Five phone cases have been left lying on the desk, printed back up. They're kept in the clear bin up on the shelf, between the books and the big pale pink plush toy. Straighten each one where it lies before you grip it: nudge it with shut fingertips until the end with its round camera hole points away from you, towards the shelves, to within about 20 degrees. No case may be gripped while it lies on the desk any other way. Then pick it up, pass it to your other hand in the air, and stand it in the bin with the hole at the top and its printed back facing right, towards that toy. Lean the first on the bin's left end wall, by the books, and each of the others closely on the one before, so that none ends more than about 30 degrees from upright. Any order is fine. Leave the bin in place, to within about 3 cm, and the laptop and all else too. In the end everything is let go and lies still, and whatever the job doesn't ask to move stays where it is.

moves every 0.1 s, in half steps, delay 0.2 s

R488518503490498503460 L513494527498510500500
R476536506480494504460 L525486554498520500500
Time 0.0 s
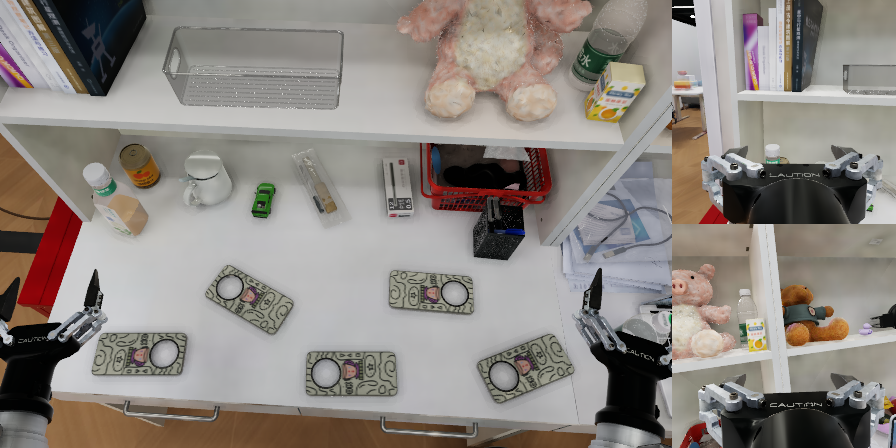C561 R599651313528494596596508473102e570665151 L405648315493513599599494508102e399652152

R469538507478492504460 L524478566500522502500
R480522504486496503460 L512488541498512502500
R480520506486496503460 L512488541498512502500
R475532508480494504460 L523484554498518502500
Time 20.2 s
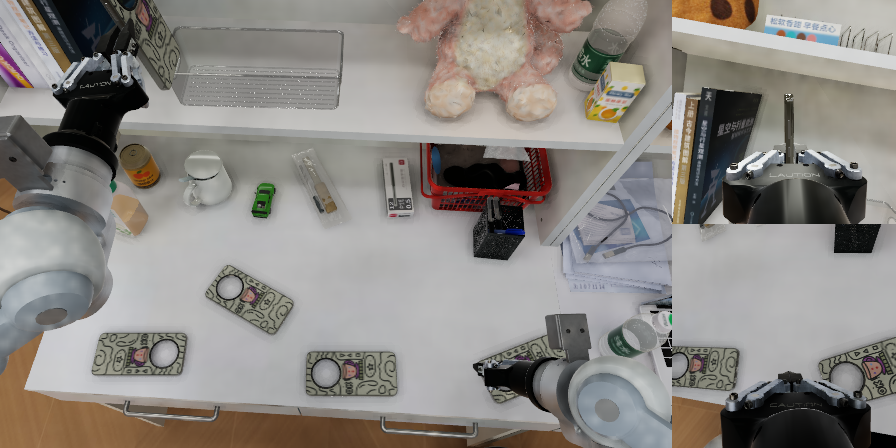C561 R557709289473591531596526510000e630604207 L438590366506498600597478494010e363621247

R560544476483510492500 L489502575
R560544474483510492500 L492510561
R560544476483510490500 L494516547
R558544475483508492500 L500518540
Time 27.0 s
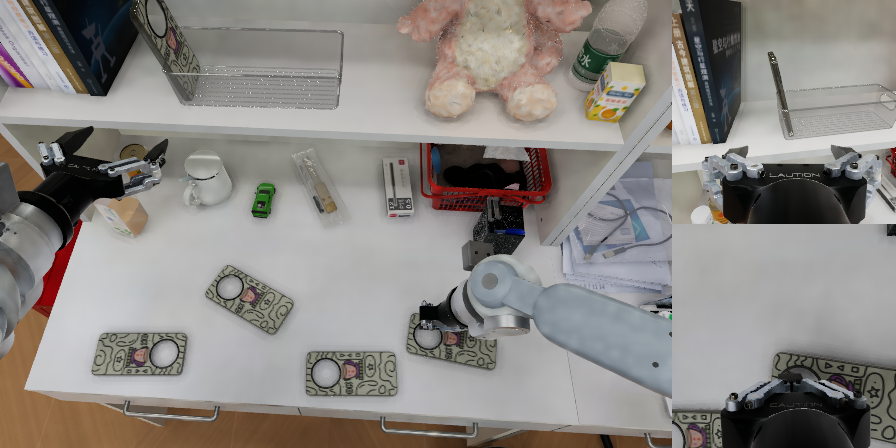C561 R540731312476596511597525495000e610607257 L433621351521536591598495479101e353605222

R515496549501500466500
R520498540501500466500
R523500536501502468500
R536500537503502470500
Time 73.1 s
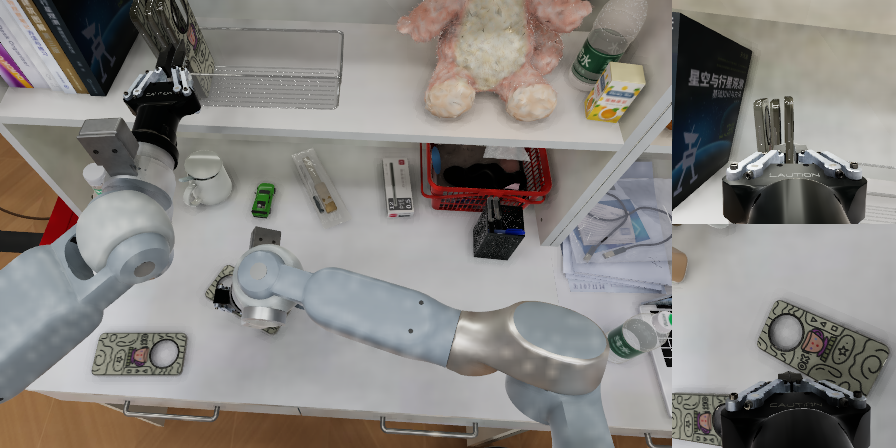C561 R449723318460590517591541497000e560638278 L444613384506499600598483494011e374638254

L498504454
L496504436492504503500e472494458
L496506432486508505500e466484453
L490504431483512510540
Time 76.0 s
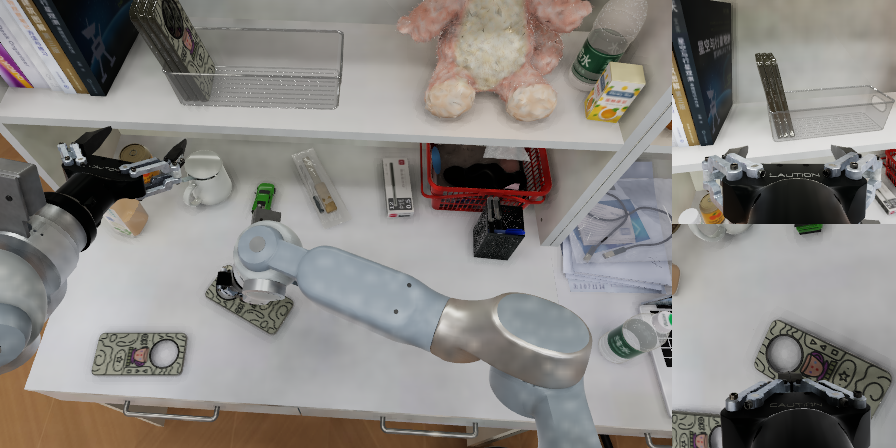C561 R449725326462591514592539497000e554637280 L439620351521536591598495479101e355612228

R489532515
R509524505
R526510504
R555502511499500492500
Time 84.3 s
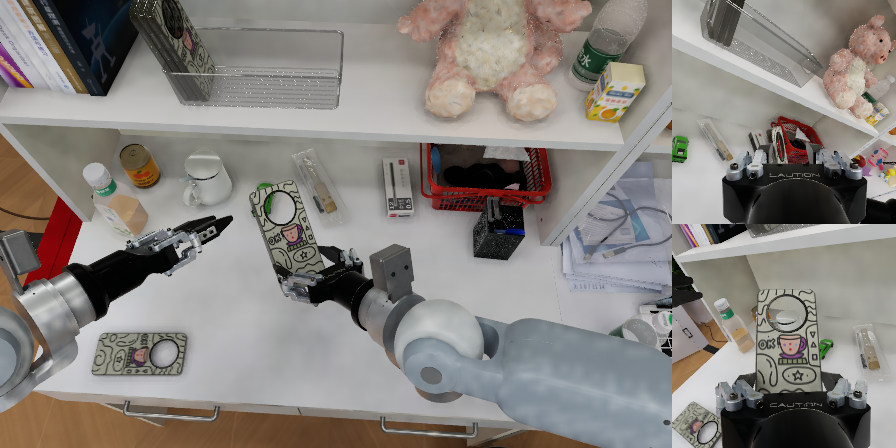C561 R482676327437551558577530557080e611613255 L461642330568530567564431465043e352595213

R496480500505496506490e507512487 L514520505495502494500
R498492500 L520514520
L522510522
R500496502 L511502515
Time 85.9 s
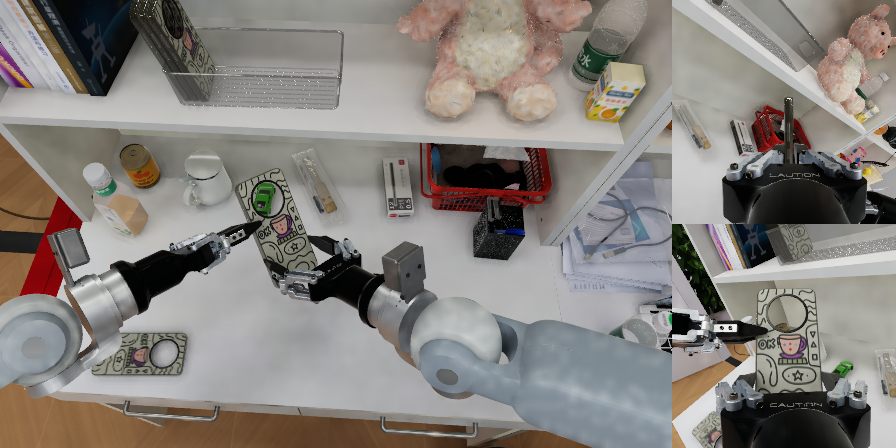C561 R479668327429543556570530565080e614614251 L471649334574526563556424466011e353610223

L500500500500500500491
L500500500500500500491
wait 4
R500500500500500498523
R500500500500500498523
R498498498500500500518
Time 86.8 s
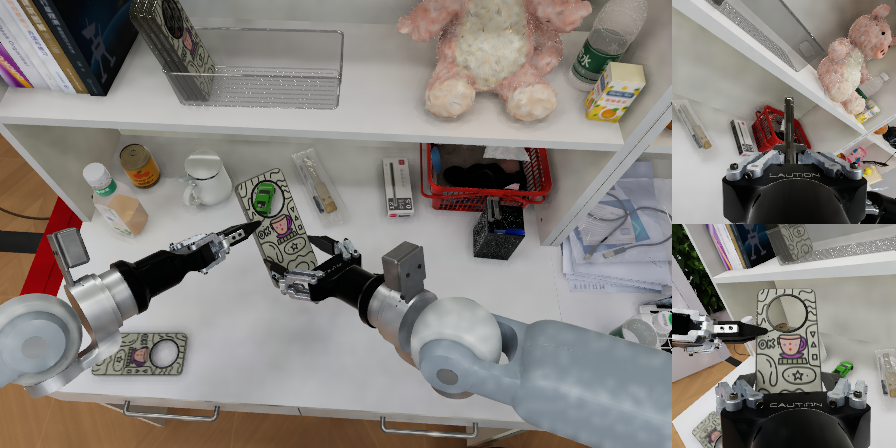C561 R479668327429543556570530565082e614614251 L471649334574526562556424466010e353610223

R498500498500500502505
hold
hold
hold
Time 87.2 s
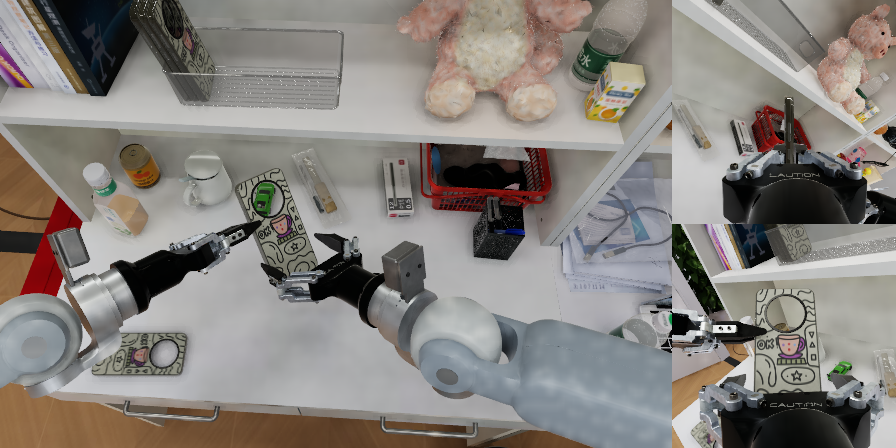C561 R479668327430543557570530565101e614614250 L471649334574526562556424466010e353610223

R520486482
R541474466
R541474470
R549480485 L491472509507490507491
R564484496 L482446518515482515491
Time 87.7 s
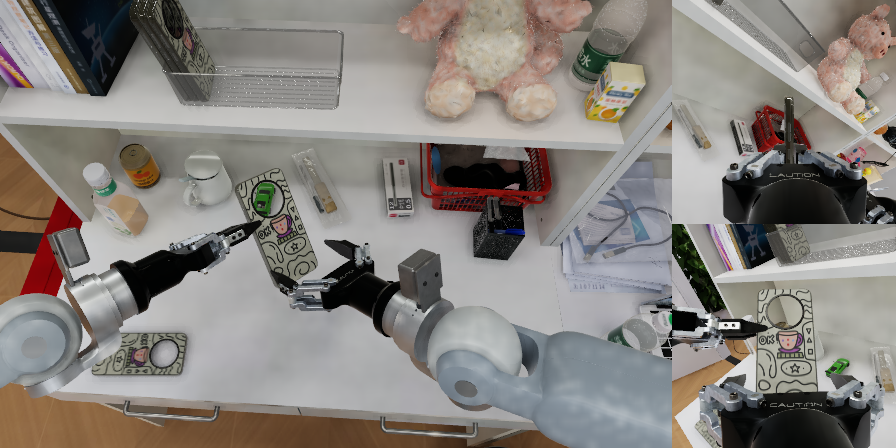C561 R484666323430543556570530565101e618612245 L471649334574526562556424466010e353610223

R563488506 L489440511515486511491
R558492515 L489446509513486511491
R564496520e519500450 L481440516515484515491
R569500530e516502454 L487440513515486513491
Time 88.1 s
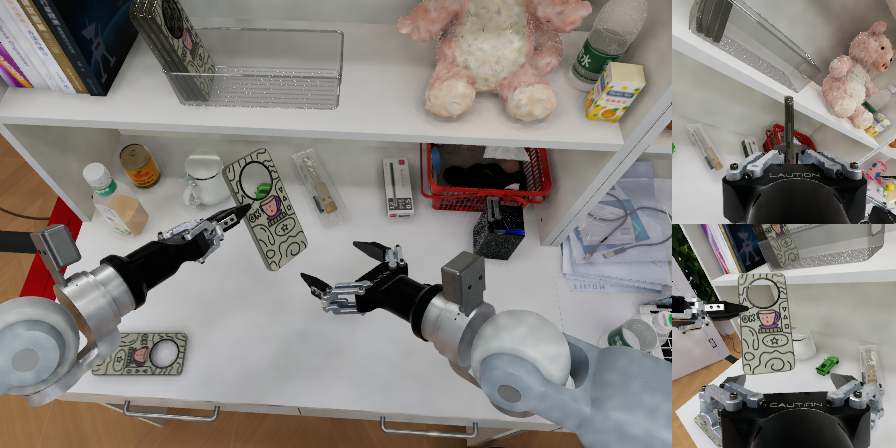C561 R495663322429543556569531565101e624608234 L467641337564527572565432467010e353608222

R542502518512498503460 L485440513517484512491
R519502508523494508460 L485434515519482514491
R512510501517496508460 L491442511515486511491
R514512501517494508470 L491442511515486511491
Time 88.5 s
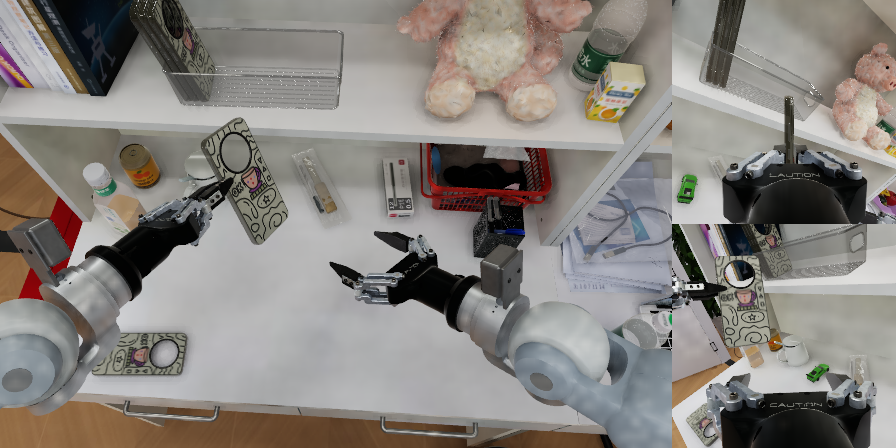C561 R503662325427537557567527569082e626608226 L462629340551524583577443470010e353609223

R512508501523492510482 L484436518517482514491
R516514503517496506492 L491444511513486511491
R514514501517498508500 L489442511513486511491
R512506503523496510500 L484434518518482516491e523546548
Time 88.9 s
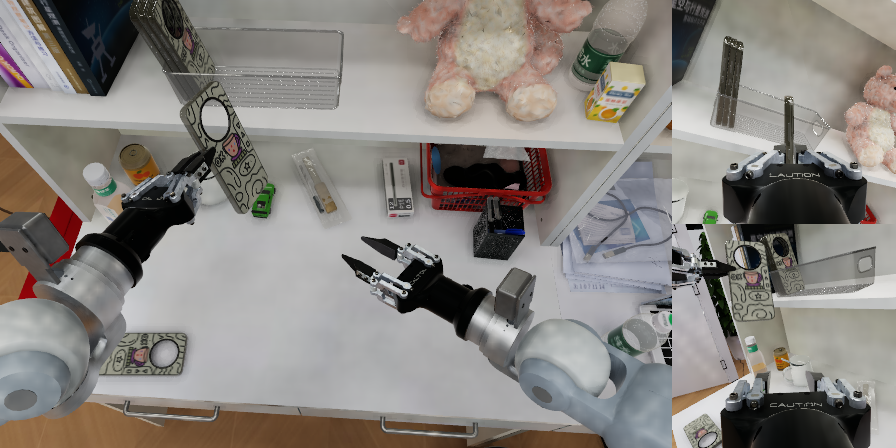C561 R504662326421523557561520576044e627611224 L459618343538519591585454474010e355614229

R512516501517496506500 L489442513515486513491e522542544
R510510501519496508500 L489446513515486511491
R510506499525496510500 L482436518517482514491
R510514501517498508500 L489450515513486511491
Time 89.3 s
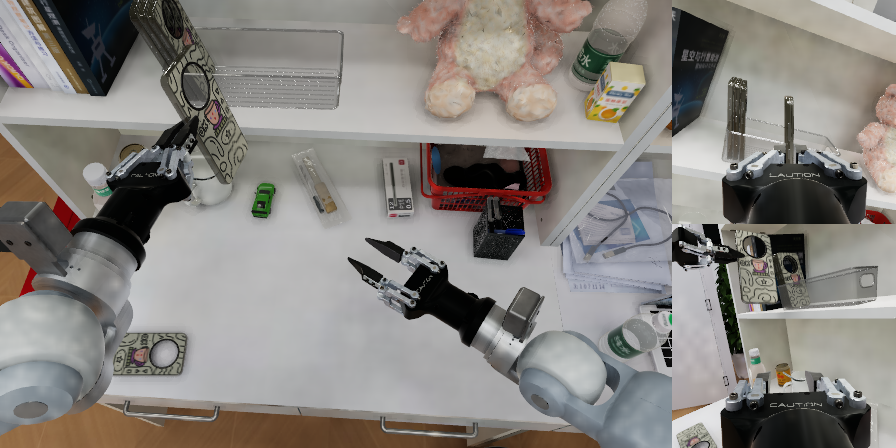C561 R505663327419511557558514580043e627613223 L456608346527514595591464480010e359620237

R510514501517498508500 L486456527511488511491
R508508501521498508500e490538503 L482456542511486513491
R508512501519498508500e490544499 L478454548513484511491e535522551
R509504505531502491500 L485474558509490507491e532522539
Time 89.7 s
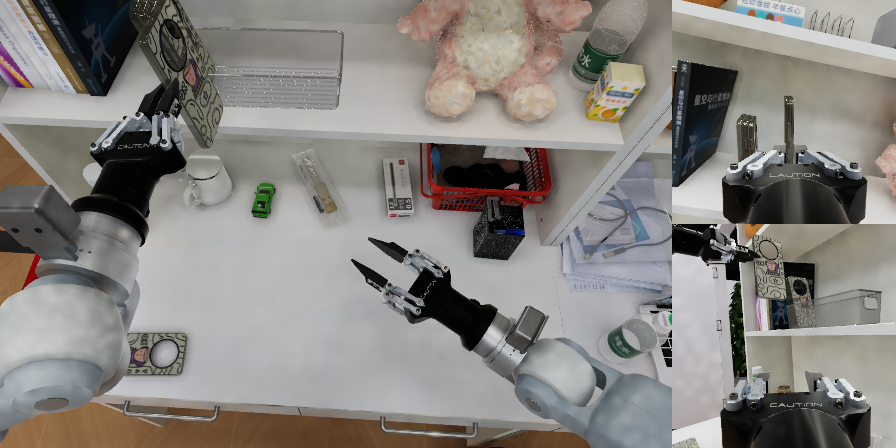C561 R506662327417494555555503584043e625618225 L452595351513504599596477488010e364624248

R507504505544508474500 L488490569502494504491
R505496506547510469500 L483494576502494502491
R502500502530506479500 L489498551
R502498504530506479500e499520484 L491506553
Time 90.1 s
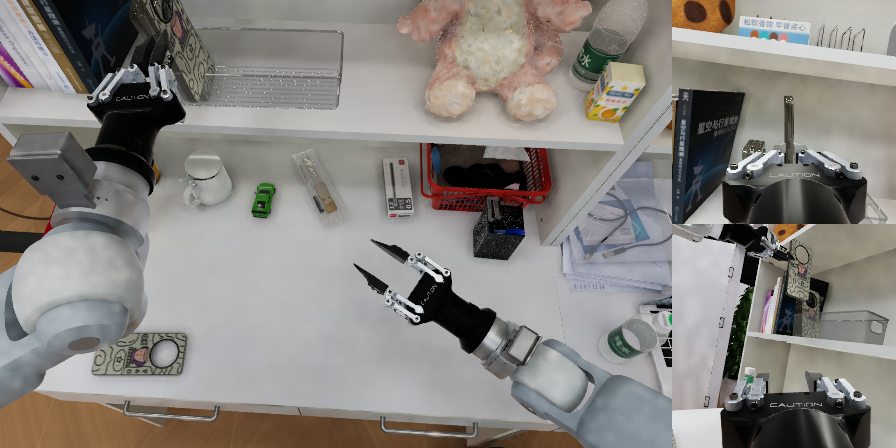C561 R507663329417489554555475580043e624623225 L449589362507499600598482493010e370628256

R502498502544506472500e498524480 L494502565
R504494504547508469500 L489506575
R505498506528506481500 L492506547e518512516
R502498504540508474500 L496516543e519516514
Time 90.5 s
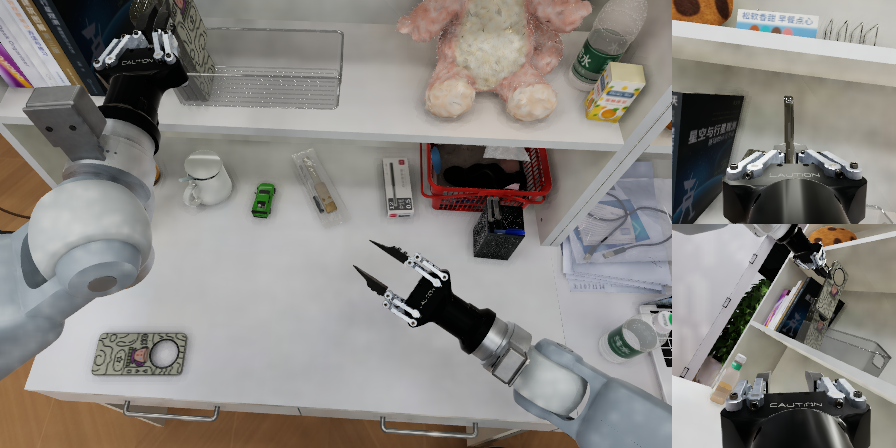C561 R508662330417490554550443566043e624626223 L448589374506498600598482493010e373629259

R502500502564510456500 L499520552
R502496502574512451500 L494546539
R505496506574512451500e497516488 L496568516
R502498504568510456500e497516488 L500582504
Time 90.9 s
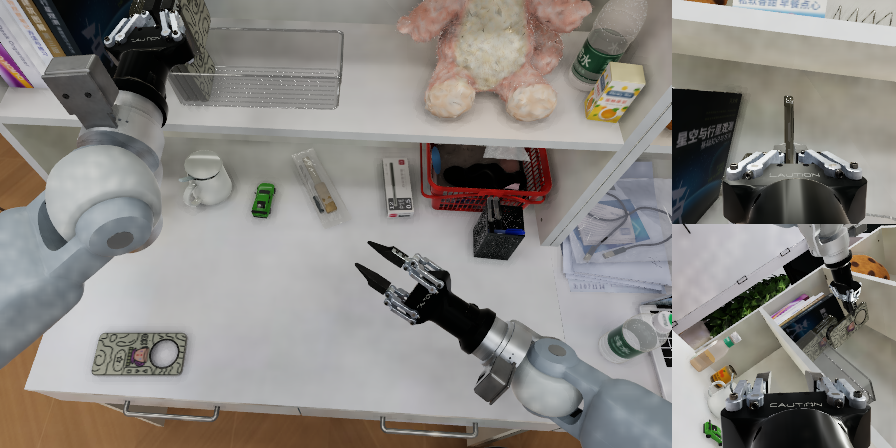C561 R509659331417491556533412534043e623627222 L447591383506498600598482494010e376631262

R505496506564512458500 L498582502
R504498504545508470500 L498560500e500528482
R502496500549508467500 L498554500e503526484
R502498502568510456500 L498548502
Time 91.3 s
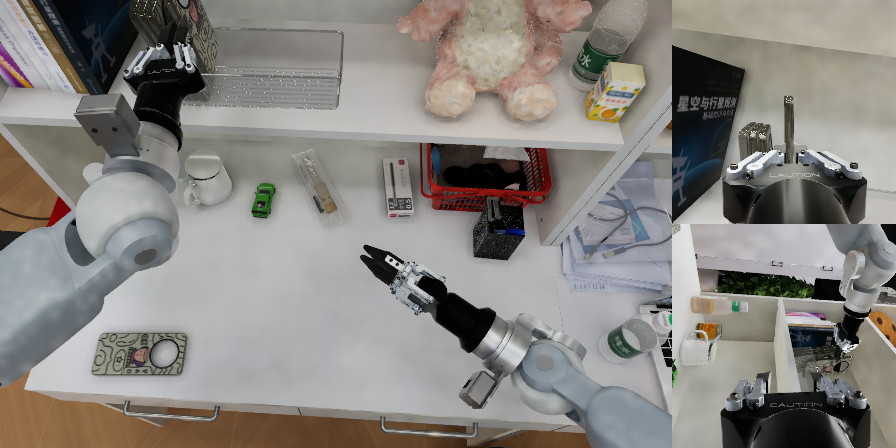C561 R510655331418491557502401486043e623629221 L447605384506498600598482494010e376635259

R501506490542490474500 L494536503
R500520480508470495500 L492522501
R504528484500464498500 L492506501500500500514
R504530484500464498500 L496504502500500500508
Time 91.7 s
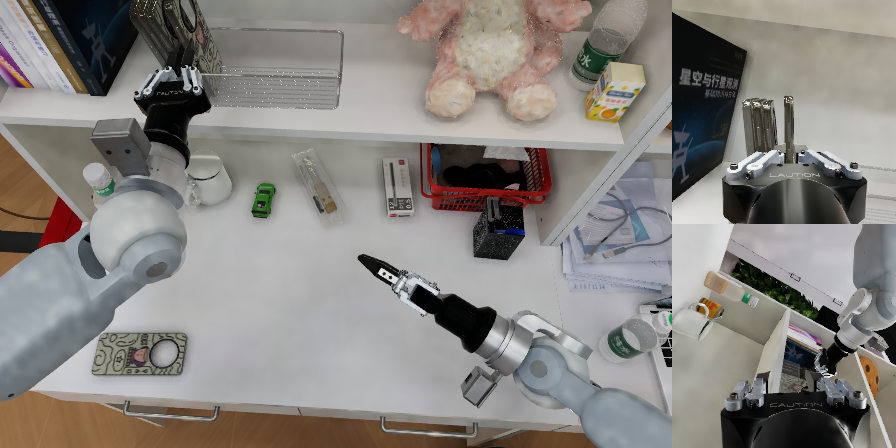C561 R508653327414489550484413454043e623629222 L447613385506498600598482494010e376638256

R507528485500464500500e476526540 L498500478500500500506
R505528486500464500500e472528545 L498502454
R506516501500482500500 L498504436492504505500
R507506509 L496508432487508507500
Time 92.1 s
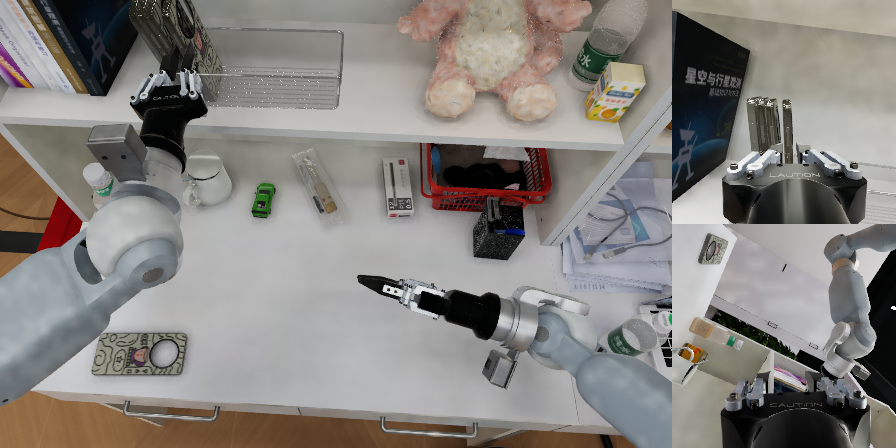C561 R506659321403489523498413452043e619632229 L446613382506499600598482494018e374637254

R504504502 L490504431481512510540e457468450
L489514429475514512540e455460446
L492500457489508507540
L493500465491508507540
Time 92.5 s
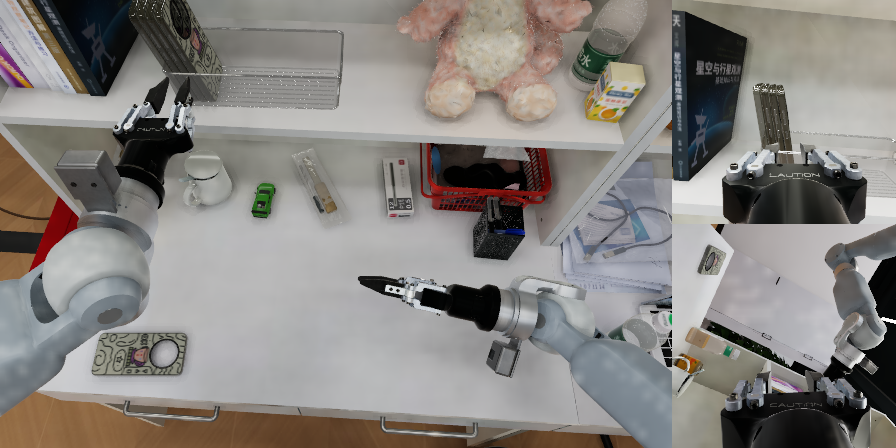C561 R506660321402489519500413451043e617634232 L445617369512512599599487490038e366632245

L492514459483510508540
L488502459485508509530
L496498476493504507515
L496498482494504505505
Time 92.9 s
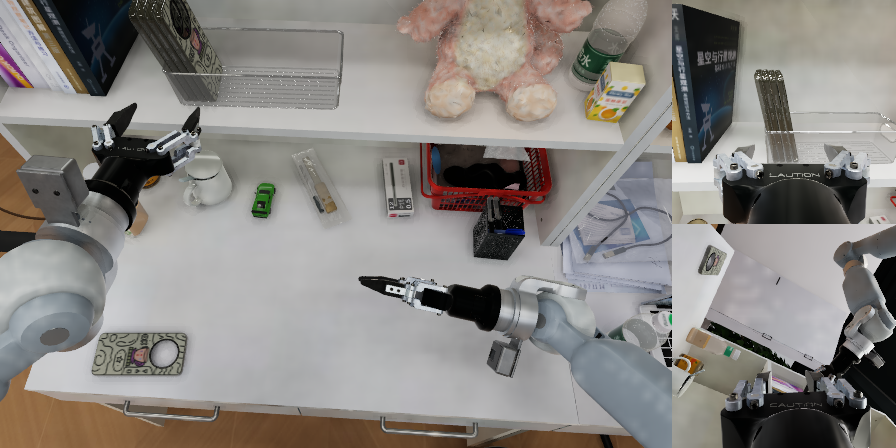C561 R506660321402489519500413452043e617634232 L443619360517524596598490485091e360625238

L496504478492506505500
L494498478494504505500
L496502482494504503500
L497502486494504503500
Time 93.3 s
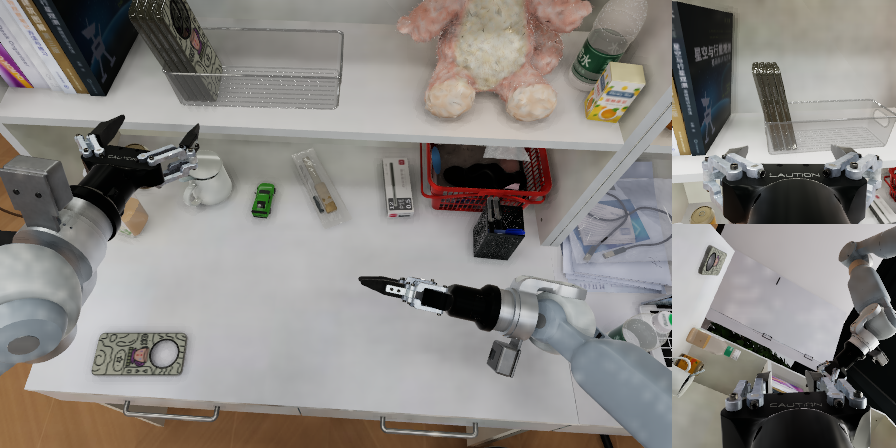C561 R506660321402489519500413452043e617634232 L442620356520530593598493482101e358620234

L495502486494502505500
L497500486496502502500e491472489
L497500486496502502500e491470485
L497504490
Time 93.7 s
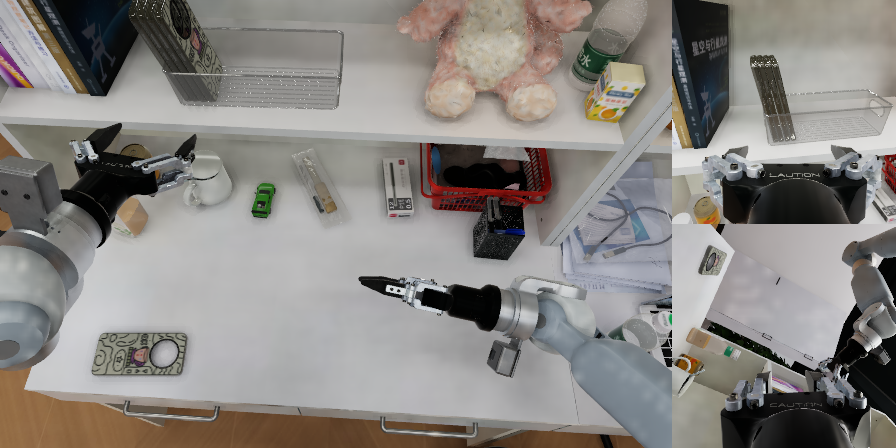C561 R506660321402489519500413452043e617634232 L442620353521534592598494480101e356617232

L500504496
L500504498
hold
hold
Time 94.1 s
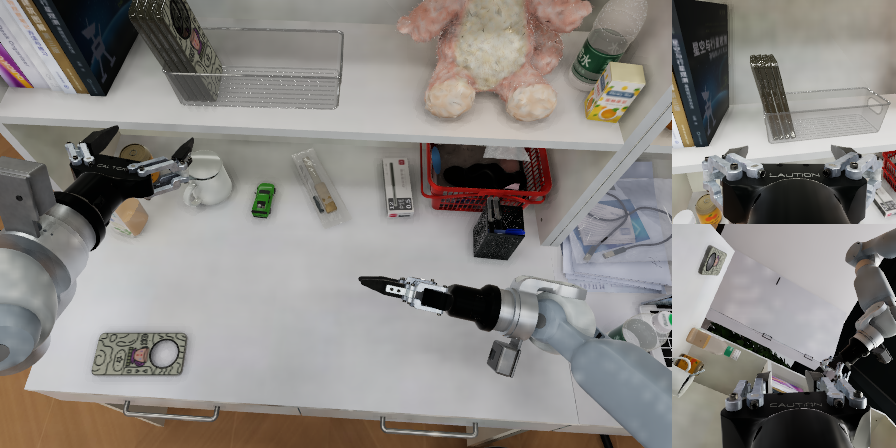C561 R506660321402489519500413452043e617634232 L441620351521535591598494479101e355613230

hold
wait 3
L493526487496500500460
L487552471492500501460
L485568463490502501460
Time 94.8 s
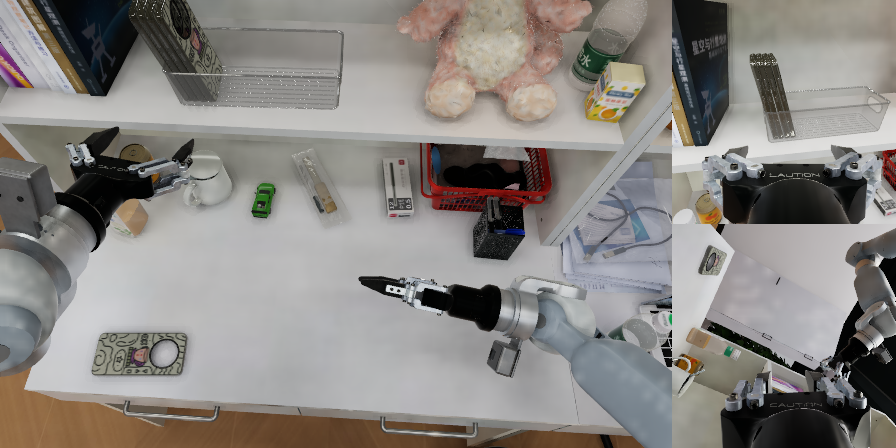C561 R506660321402489519500413452043e617634232 L441621351521536591598494479096e355612229

L492546475494502501460
L488546475492500501460
L489556469492500499460
L485568463490500501467
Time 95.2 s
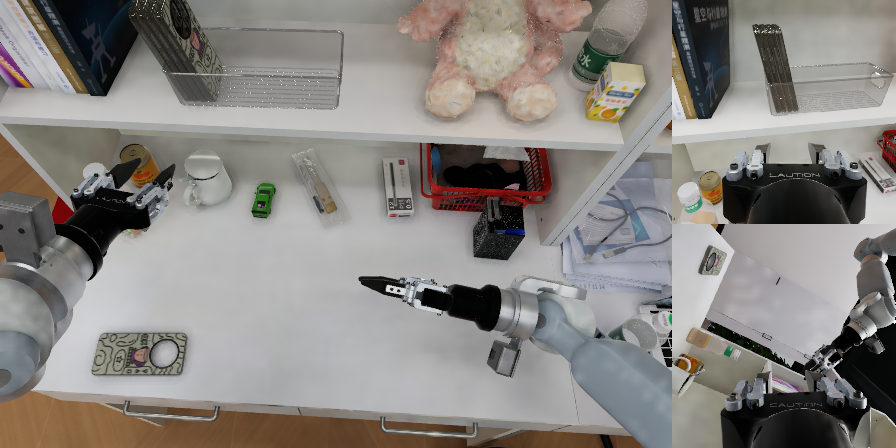C561 R506660321402489519500413452043e617634232 L438631345522541589598494479041e353606222

L491548473492500501481
L490546475492500501500
L487556469492500499500
L485568463490500499500
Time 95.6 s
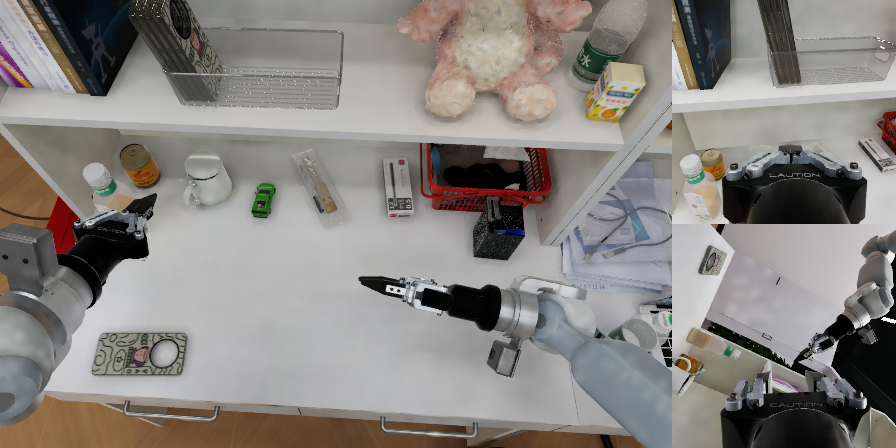C561 R506660321402489519500413452043e617634232 L436642340522546586598492480000e352599216

L489548473492500501500
L490546475492500501500
L487554469490500499500
L485568463486500499500
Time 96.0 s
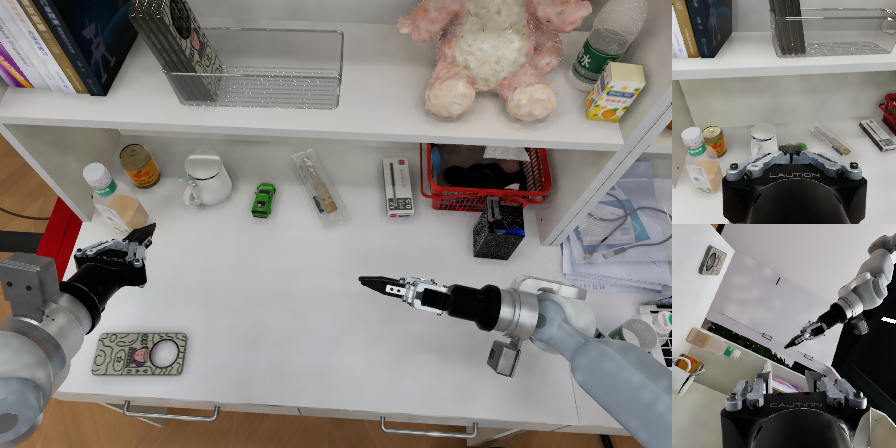C561 R506660321402489519500413452043e617634232 L433653334522550584598491480000e352594213

L490546475490500501500
L488546475488500501500
L485554469486500499500
L481566466482500500500
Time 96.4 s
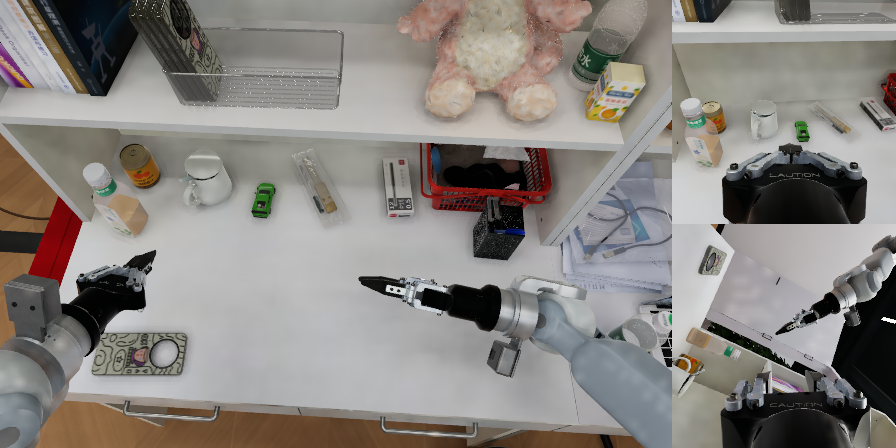C561 R506660321402489519500413452043e617634232 L431663328522557579598489481000e352590211

L484546477488500499500
L484546477486500499500e503486506
L483558469480498500500
L479562470478498502500
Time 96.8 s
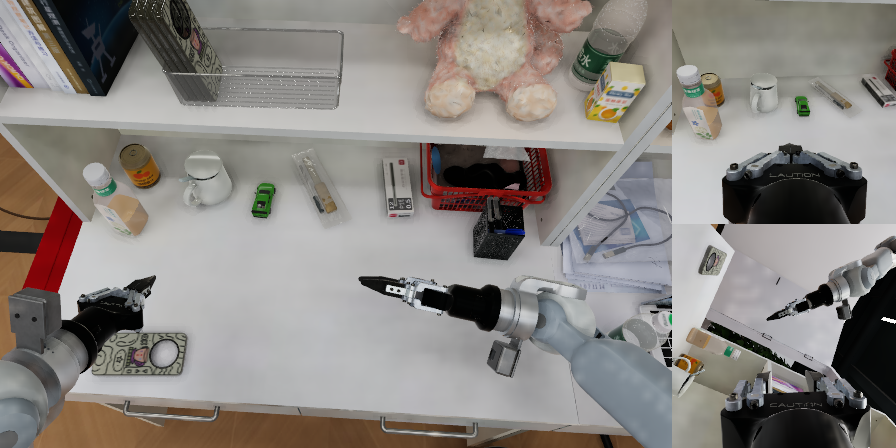C561 R506660321402489519500413452043e617634232 L429674322523565573597486481000e353588211

L486540481486500501500
L488540481484500499500
L485556469476500498500
L483558471476500498500
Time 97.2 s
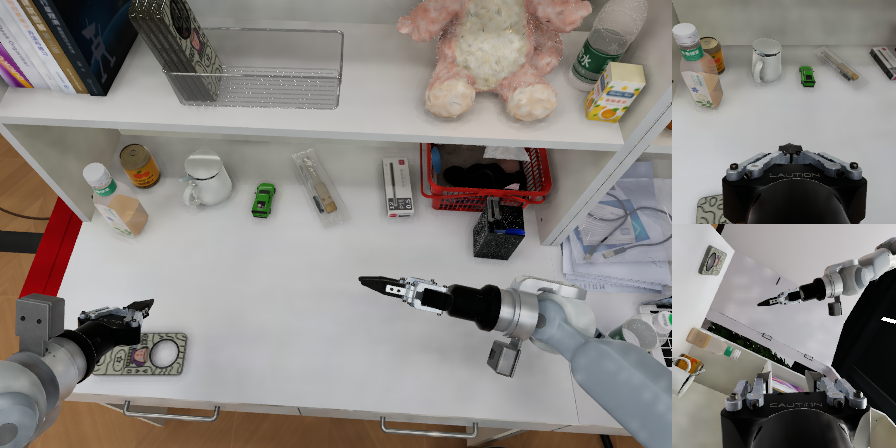C561 R506660321402489519500413452043e617634232 L426685316522574563597485484000e353588212

L481558472474500500500
L483562469470500499500
L484548481478498500500
L484546481478498500500
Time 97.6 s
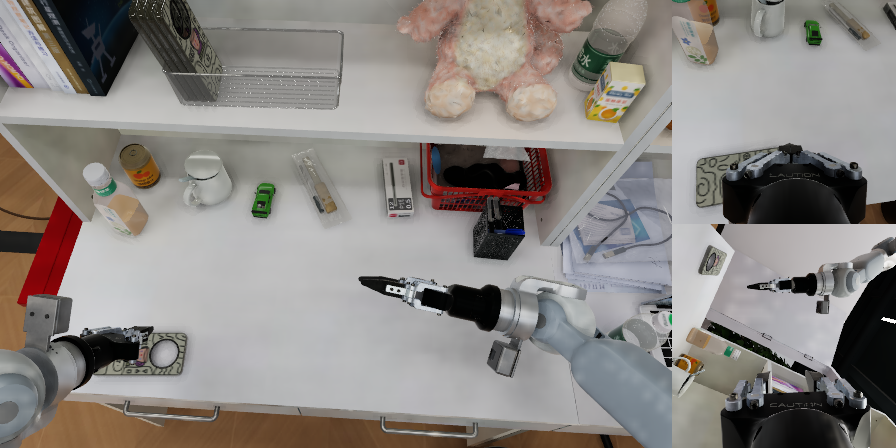C561 R506660321402489519500413452043e617634232 L423698308523585547597481486000e352591213

L488550475474500498500
L484546483478498500500
L487526495490498501500
L491520495492500499500
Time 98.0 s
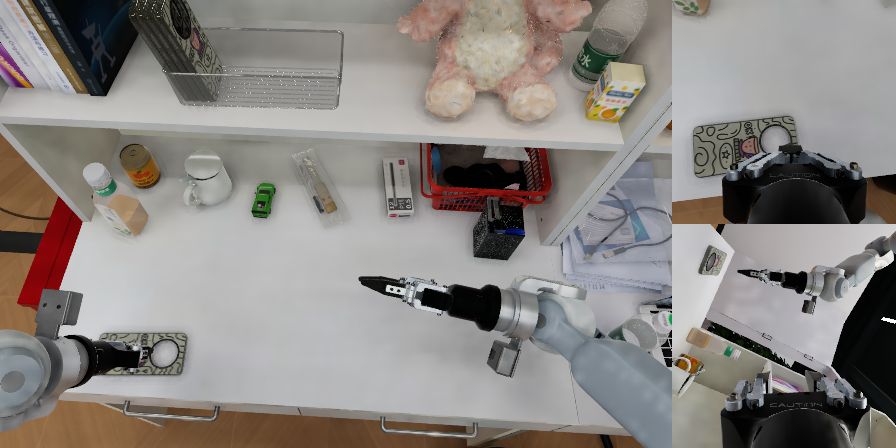C561 R506660321402489519500413452043e617634232 L420708302523592530597478490000e352598216

L493524489488500499500
L493524491488498499500
L495518494492498499500
L494514499494500501500
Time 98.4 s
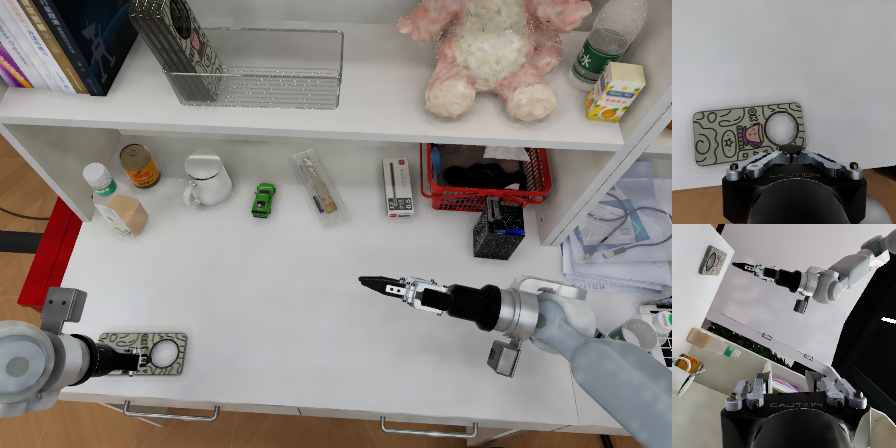C561 R506660321402489519500413452043e617634232 L419713300524595522597478492000e352602217

L494514497494500501500
L496512498494498499500
L496512498494498501500
L496514496494500501500
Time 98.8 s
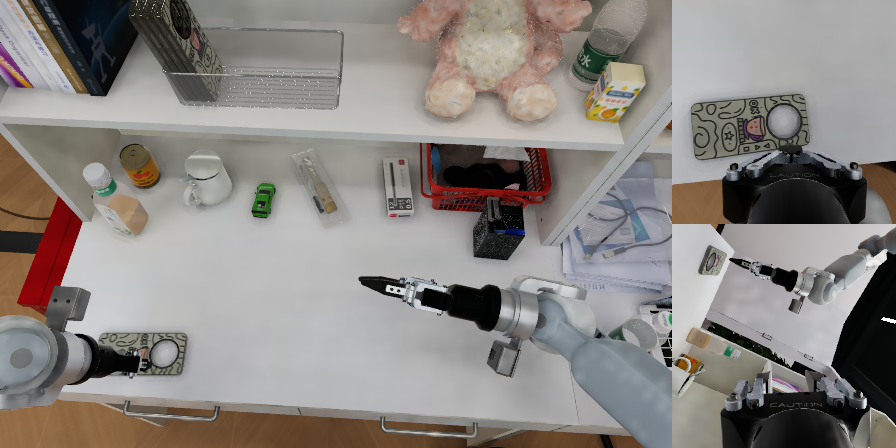C561 R506660321402489519500413452043e617634232 L418716298524596517597477494000e352605219

L498510496
L496506498
hold
hold
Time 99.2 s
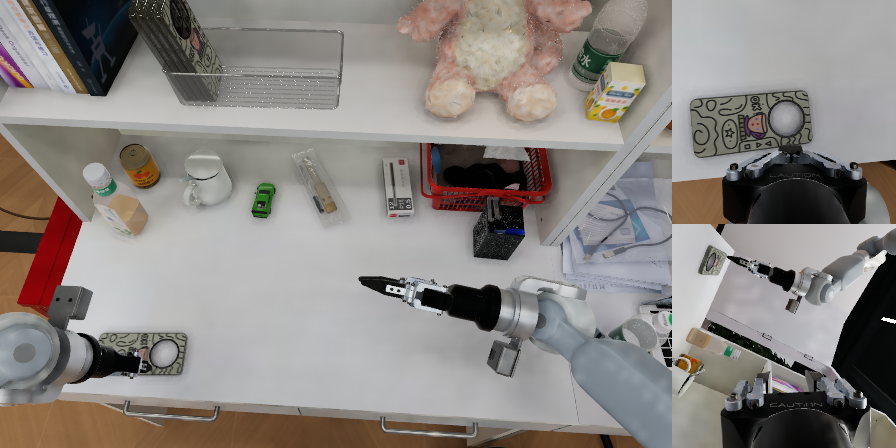C561 R506660321402489519500413452043e617634232 L418718297524596515597477494000e353605220

hold
hold
hold
hold
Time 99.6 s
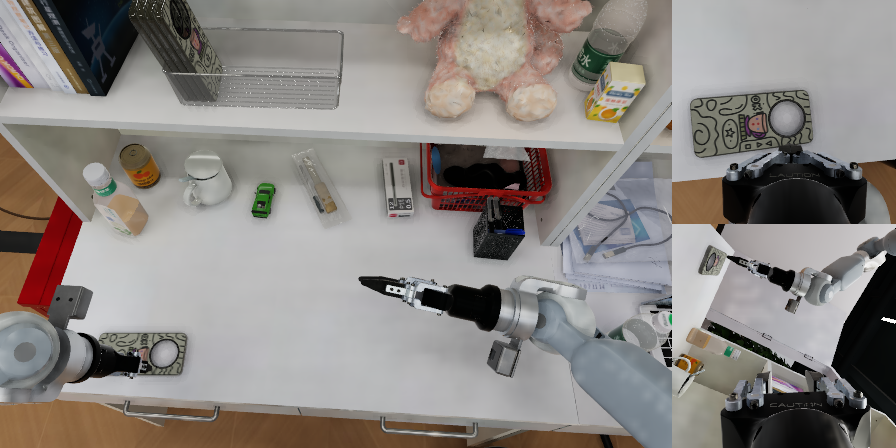C561 R506660321402489519500413452043e617634232 L418719297524596514597477494000e353605221

hold
L504512526493500493500
L507524554489502487500
L503534552489502489500e519474595
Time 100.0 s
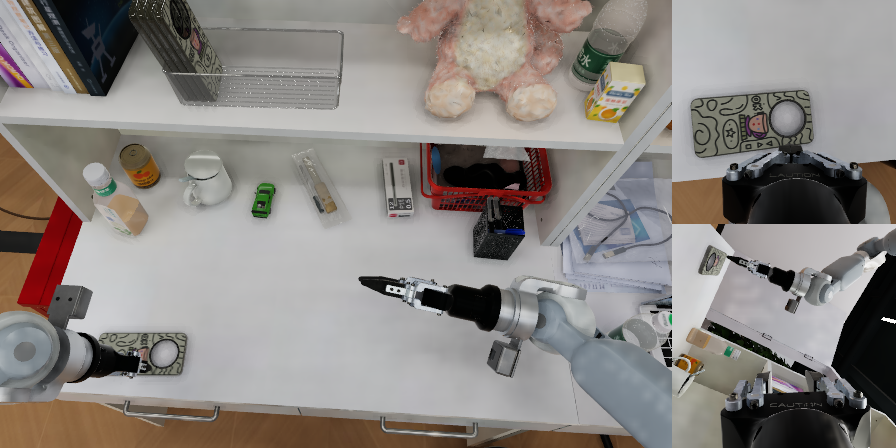C561 R506660321402489519500413452043e617634232 L418719298525596514597476495000e353605222

L492538547491502493500e520474589
L483540536e518482565
L485536513
L517520510
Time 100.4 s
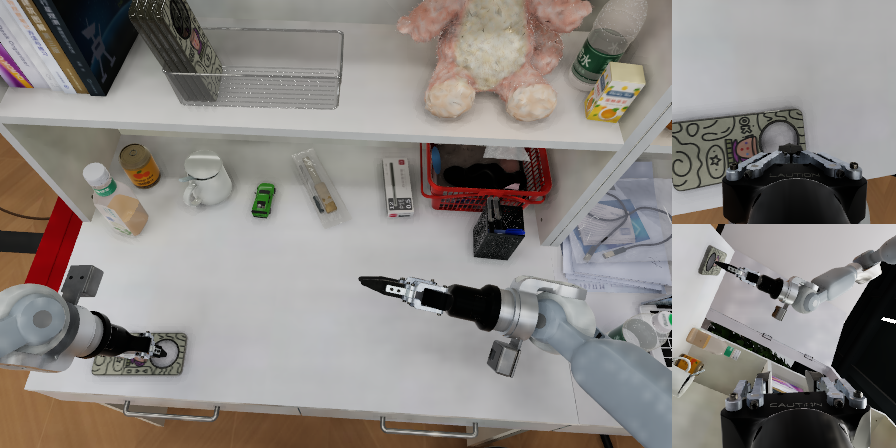C561 R506660321402489519500413452043e617634232 L421724306533594509595468495000e355603235

L532506523
L536500547
L532498563502502498500
L518498547
